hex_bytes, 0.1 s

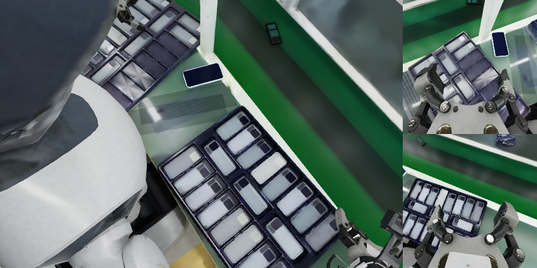R 377 592 -35, 43 62 66, 84 1 -55, 121. L -207 690 660, 79 59 17, 21 0 -98, 121. Camera 889, 0 96 30, 100 0 0

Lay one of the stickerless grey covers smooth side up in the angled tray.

7C081682B8337B279423F800800800800800800000
